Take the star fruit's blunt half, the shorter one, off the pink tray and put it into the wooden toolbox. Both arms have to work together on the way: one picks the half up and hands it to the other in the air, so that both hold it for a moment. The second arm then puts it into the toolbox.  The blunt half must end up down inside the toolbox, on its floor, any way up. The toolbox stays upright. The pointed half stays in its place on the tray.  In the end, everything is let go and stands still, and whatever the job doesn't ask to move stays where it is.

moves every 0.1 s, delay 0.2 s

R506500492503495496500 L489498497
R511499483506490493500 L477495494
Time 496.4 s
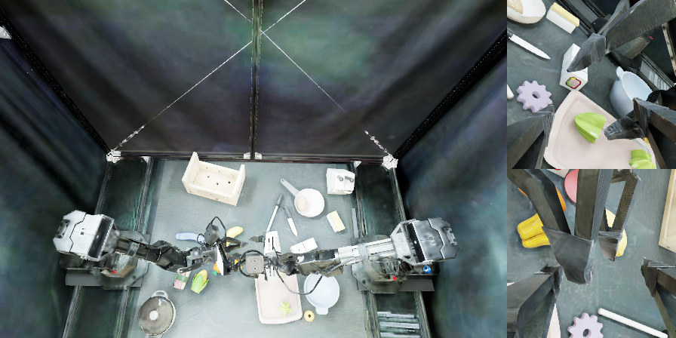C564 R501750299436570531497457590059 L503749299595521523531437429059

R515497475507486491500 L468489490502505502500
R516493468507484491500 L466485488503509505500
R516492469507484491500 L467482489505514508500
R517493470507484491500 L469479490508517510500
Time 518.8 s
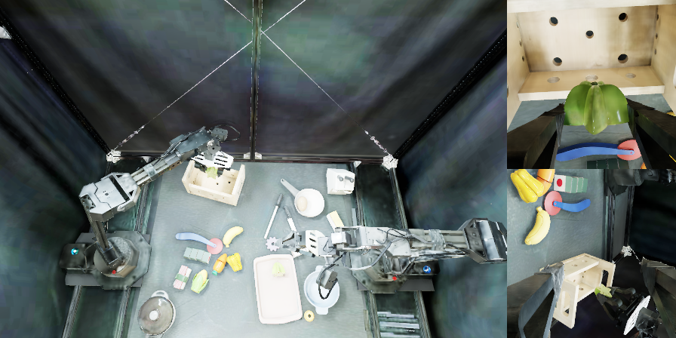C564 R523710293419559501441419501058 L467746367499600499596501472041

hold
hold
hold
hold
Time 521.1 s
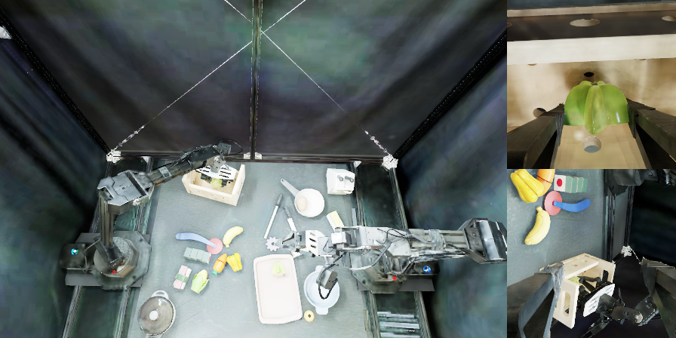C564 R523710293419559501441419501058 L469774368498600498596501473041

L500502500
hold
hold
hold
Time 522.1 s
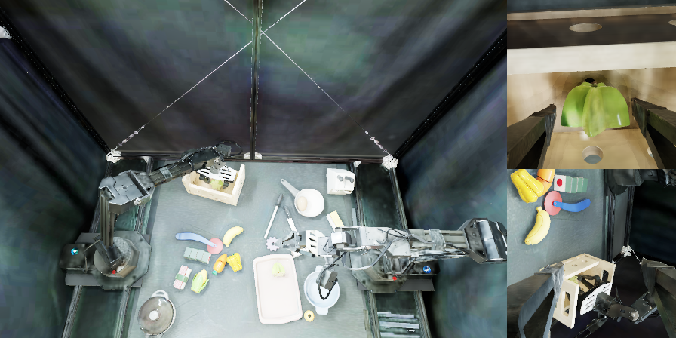C564 R523710293419559501441419501058 L468776368498600498596501472056

L501498500
L501498500
L501487500
L501476500
L503458501
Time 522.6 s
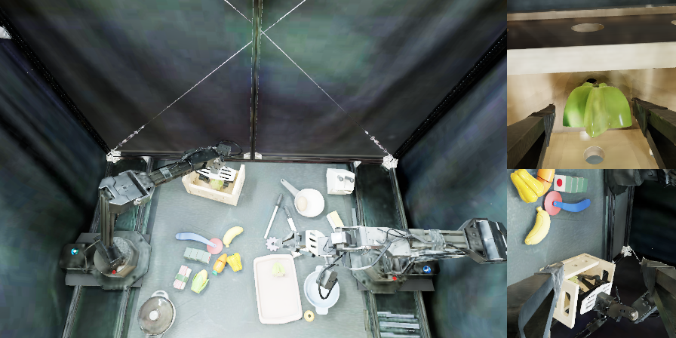C564 R523710293419559501441419501058 L468776368497600498596502472057

L504444503502500497500
L504438502502500497500
L504436502502500497500
L504443502
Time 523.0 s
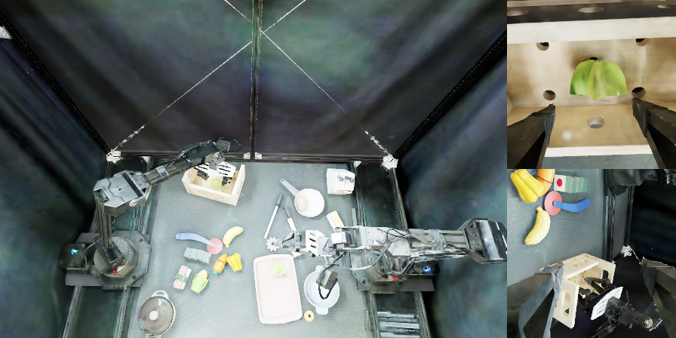C564 R523710293419559501441419501058 L468765368496600497596503472057

L503450501
L503467500
L503480500
L503488501
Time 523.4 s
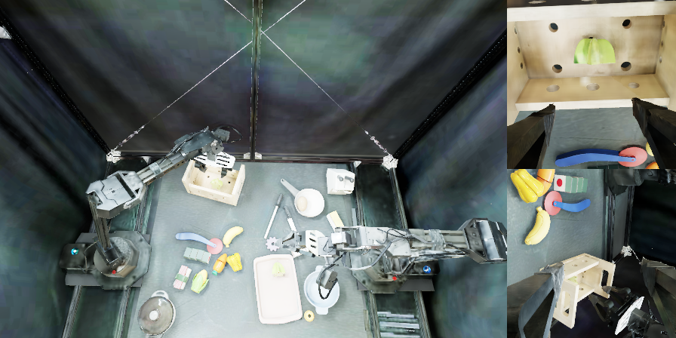C564 R523710293419559501441419501058 L468749368497600497596502472057

L503490501
L503491501
L503491501
L502493501
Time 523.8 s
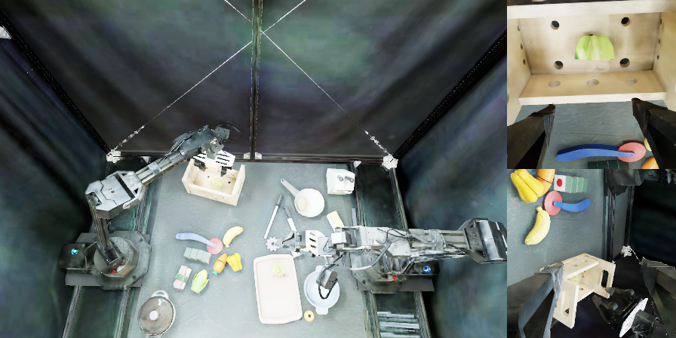C564 R523710293419559501441419501058 L468747368497600497596502472057

L502495500
L501498500
hold
hold
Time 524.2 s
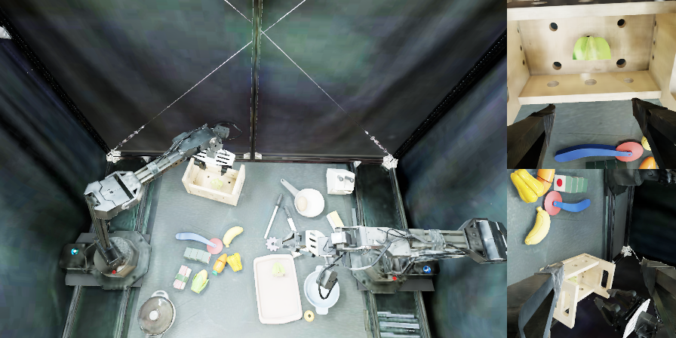C564 R523710293419559501441419501058 L469745368498600498596501472057

hold
hold
hold
hold
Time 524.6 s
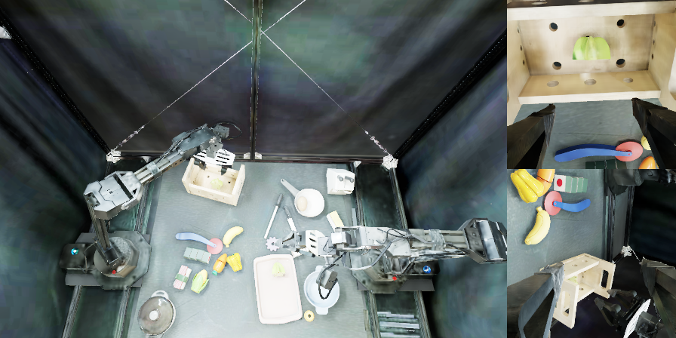C564 R523710293419559501441419501058 L469745368499600499596501472057

hold
hold
hold
hold
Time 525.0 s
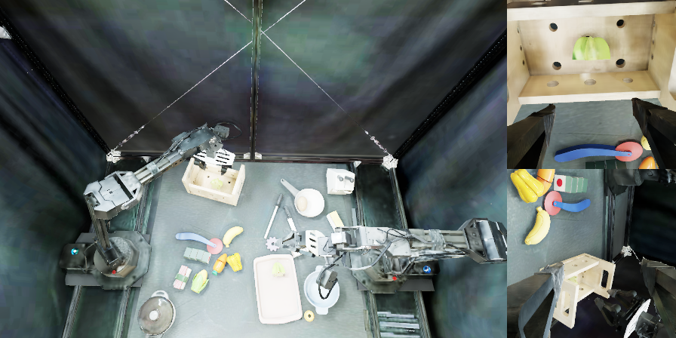C564 R523710293419559501441419501058 L469745369499600499596501472057

hold
hold
hold
hold
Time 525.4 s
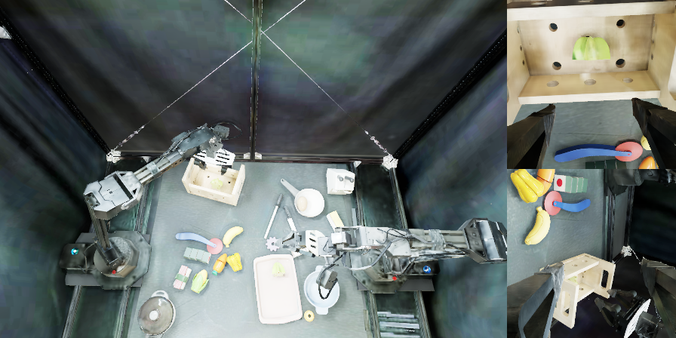C564 R523710293419559501441419501058 L469745369499600499596501472057

done
